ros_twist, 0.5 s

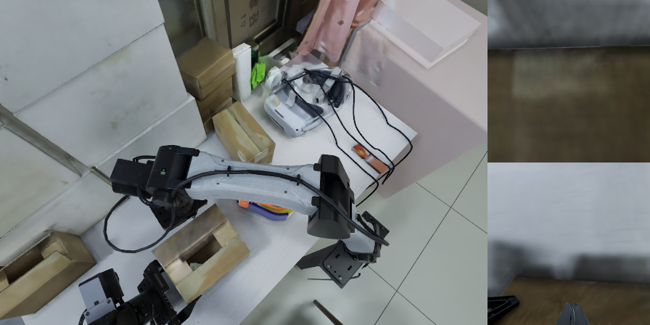R 348 6 142, 6 16 -99, -11 -98 -16, 0. L 242 101 55, -7 -71 -70, 100 -9 0, 95. Camera 145 -5 750, 30 -28 -91, -69 -73 0

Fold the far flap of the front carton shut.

right_twist: {linear: {x: -0.049, y: 0.002, z: 0.006}, angular: {x: 0.00, y: 0.00, z: 0.00}}
right_gripper: {position: 0.000}
left_twist: {linear: {x: 0.000, y: 0.000, z: 0.000}, angular: {x: 0.00, y: 0.00, z: 0.00}}
left_gripper: {position: 0.088}
